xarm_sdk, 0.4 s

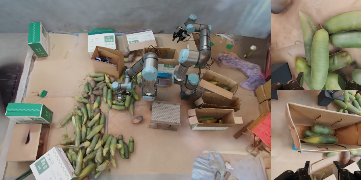R 434 -64 470, -11 40 -91, 7 92 39, 50. L -58 461 168, 14 -29 -95, 24 94 -25, 71. Camera -949 364 2039, 45 0 -89, 0 -100 0
right.set_servo_cartesian([433.8, -63.6, 469.8, 156.8, -7.4, 178.9])
right.set_gripper_position(488)
left.set_servo_cartesian([-58.0, 461.0, 168.3, -165.0, 11.3, 168.8])
left.set_gripper_position(689)

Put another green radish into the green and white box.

right.set_servo_cartesian([433.6, -63.6, 469.7, 156.8, -7.4, 178.9])
right.set_gripper_position(483)
left.set_servo_cartesian([-59.1, 447.1, 110.7, -168.7, 11.4, 167.7])
left.set_gripper_position(780)
